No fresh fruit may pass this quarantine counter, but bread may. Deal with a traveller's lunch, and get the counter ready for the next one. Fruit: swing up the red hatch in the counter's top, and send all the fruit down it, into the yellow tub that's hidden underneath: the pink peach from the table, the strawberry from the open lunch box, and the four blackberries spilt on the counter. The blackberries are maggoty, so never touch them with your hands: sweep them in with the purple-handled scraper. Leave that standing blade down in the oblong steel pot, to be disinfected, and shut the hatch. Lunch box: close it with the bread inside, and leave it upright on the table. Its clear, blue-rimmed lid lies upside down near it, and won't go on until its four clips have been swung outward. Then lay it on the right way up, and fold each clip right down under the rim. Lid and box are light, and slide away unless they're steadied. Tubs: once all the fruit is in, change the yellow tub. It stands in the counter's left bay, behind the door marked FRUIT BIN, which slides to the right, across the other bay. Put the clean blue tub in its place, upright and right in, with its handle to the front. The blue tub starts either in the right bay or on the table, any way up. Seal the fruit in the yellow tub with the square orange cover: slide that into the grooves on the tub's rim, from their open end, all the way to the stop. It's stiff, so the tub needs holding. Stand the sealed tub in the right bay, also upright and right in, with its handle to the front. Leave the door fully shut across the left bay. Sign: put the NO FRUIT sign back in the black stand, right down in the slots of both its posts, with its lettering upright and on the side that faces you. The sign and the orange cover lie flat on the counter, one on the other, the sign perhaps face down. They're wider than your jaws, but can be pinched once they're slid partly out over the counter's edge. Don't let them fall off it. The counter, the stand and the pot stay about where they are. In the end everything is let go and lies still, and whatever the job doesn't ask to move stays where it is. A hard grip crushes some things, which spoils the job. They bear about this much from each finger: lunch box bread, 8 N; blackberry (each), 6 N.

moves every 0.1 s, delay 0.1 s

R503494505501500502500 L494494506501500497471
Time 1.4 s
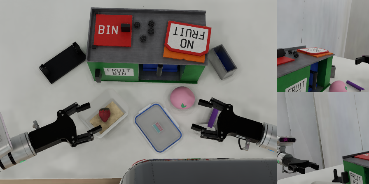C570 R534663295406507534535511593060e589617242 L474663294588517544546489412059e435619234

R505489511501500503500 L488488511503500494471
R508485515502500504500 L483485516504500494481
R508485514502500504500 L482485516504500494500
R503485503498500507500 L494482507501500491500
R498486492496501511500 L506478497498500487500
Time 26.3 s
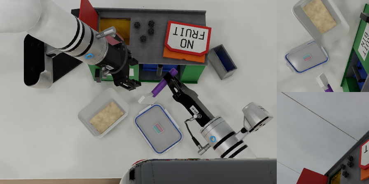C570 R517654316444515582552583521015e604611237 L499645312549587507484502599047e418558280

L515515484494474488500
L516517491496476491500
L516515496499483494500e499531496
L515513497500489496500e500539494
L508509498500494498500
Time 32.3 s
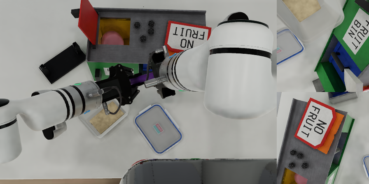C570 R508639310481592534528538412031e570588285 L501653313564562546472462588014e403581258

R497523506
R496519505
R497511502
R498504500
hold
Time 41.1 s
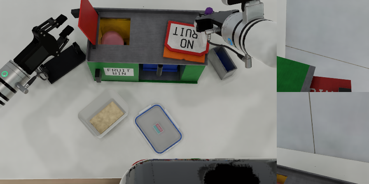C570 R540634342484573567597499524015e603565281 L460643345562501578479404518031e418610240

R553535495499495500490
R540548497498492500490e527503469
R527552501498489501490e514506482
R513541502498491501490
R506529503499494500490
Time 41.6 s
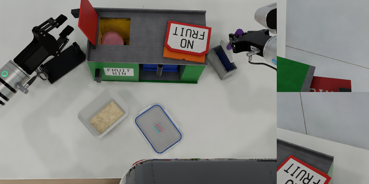C570 R559655341475574562593500538015e619567267 L460643345562501578479404518031e418610240

R497515500500496501490
R499506499
hold
hold
hold
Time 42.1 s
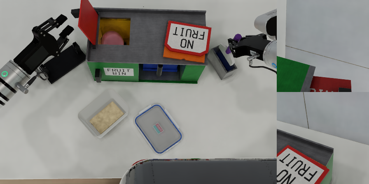C570 R560660342472574561591500542015e619570266 L460643345562501578479404518031e418610240

hold
R500512499
R500524499
R500530497
R498528497
R498522498
R498517498e494511501
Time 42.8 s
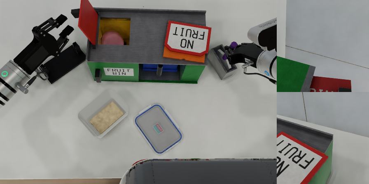C570 R560671342472574561591500542015e617579265 L460643345562501578479404518031e418610240

R498509499e496504503
R498502500
R498499501
hold
hold
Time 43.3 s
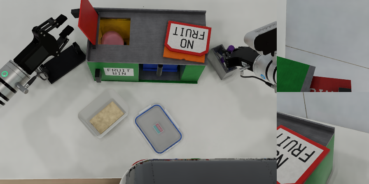C570 R560674342472574561591501542015e616581265 L460643345562501578479404518031e418610240

R500500499499500499524 L504500506500500499500
R500500500499500499524 L508501512500500498500
R500499501500500500520 L511499514
R501500500500500500505 L512498513
R504494494 L510499512
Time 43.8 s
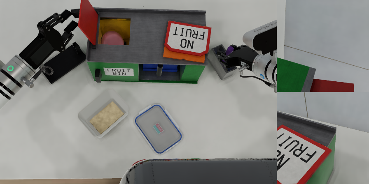C570 R559674341472574560591501542037e616580266 L462643349562500578478404518031e421610244

R506487489 L510500512
R508485488 L506499508
R508486490 L503499503
R505492494
R503498498
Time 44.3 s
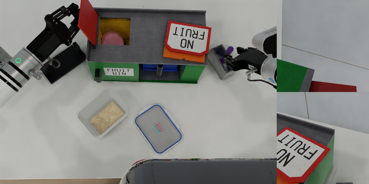C570 R561669337472575560591501542037e620576263 L465643352562500578477404518031e423610248

hold
hold
hold
L499500500499500500488
L500500500500500500488
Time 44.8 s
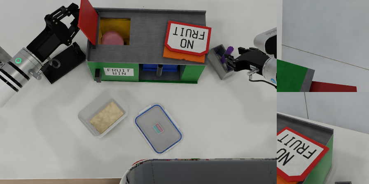C570 R562668337472575560591500542037e620576262 L465643353562500578477404518029e423610248

L499500499500500500492
hold
hold
hold
L499500500500500500506
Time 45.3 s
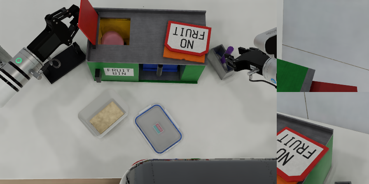C570 R562668337472575560591500542037e620576262 L466643352562500578477404519023e422610247

hold
L504498500500500508500
L509496500501500515500
L513497500501500522500
L516497499501500527500
L517499499501500530500
L517500499501500530500
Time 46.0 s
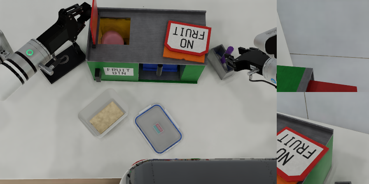C570 R562668337472575560591500542037e620576262 L472642353559520578511402517023e413605242

L518503499502500531500
L518504499502500531500
L517506499502501531500
L517508500501501531500
L517510500501500530500
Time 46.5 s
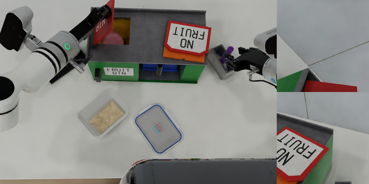C570 R562668337472575560591500542037e620576262 L482644352541546579560421515023e409584262

L516512500501499529500
L514514500501499529500e559485545
L513515500501499530500e566490537
L511516500501499531500
L509517500502499530500
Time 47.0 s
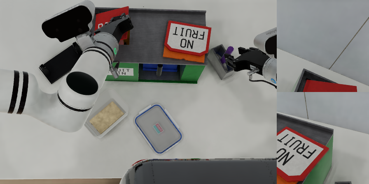C570 R562668337472575560591500542037e620576262 L490651352512559580592463513023e434576284

L507515500502499526500
L505514500501499522500
L502507500501499512500
L500501500501499503500
hold
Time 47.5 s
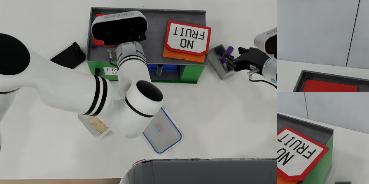C570 R562668337472575560591500542037e620576262 L492657351491558581599497514023e457579287

hold
hold
R495505481497500498489 L500499501500500501514
R490511461494499496489 L500500501500500501512
R475515451492496495492 L500500500500500500508
R466516451491495495500e483511517 L501501499
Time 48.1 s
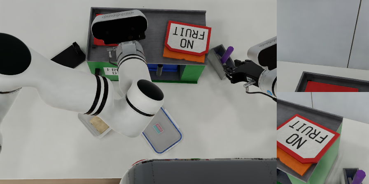C570 R559671326475579556590499543028e619577263 L492657352490558581599497514034e457579287

R451514456491494495500e470513531 L501489487
R445512463491493495500 L501477476499501499500
R439512465490492496500 L493474493498503497500
R441515463490493496500 L483477514498503497500
R451518470490493495500 L483487515
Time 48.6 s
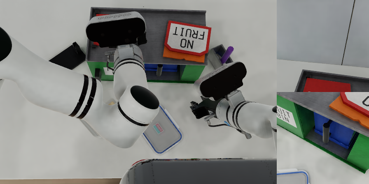C570 R536679306478590539586499552027e603583276 L492650347495560580599495510034e453574289

R459521477490493495500e450506521 L494497505
R478512490495497497500
R489503496
hold
hold
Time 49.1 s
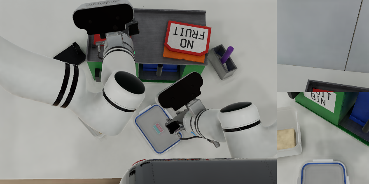C570 R523685298481594528582500557027e587587283 L489647350495560580599494510034e448571289

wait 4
R499508501
R498516501
R497516500499501501500
R496512500
R497511502
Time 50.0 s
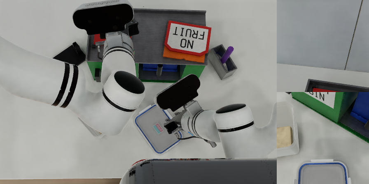C570 R523690299481594528583500556027e586589282 L489648349495561579599494510034e448571289

R496511502
R497506501
R498502499
hold
hold
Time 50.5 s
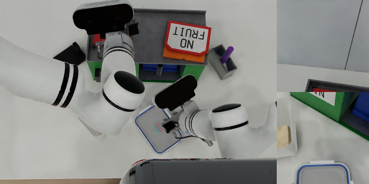C570 R522693300481594528583500556027e585591281 L489648349495561579599494510034e448571289

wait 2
R500500500500500500473 L505505491495496495466
R500500500500500500473 L510510481490491491466
R500500500500500500484 L516516471485485486478
L520519464482482483500
L522520462481481482500
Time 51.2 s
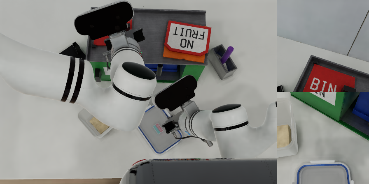C570 R522693300481594528583500556005e585591281 L493652341494573568594482528000e449572289

L520522462481480482500
R508494497501505502496 L519523463481480482500
R517488495502510504496 L520523463481480482500
R529493497500516504496 L520523463481480482500
R535500501498520504496 L520524462482480482500
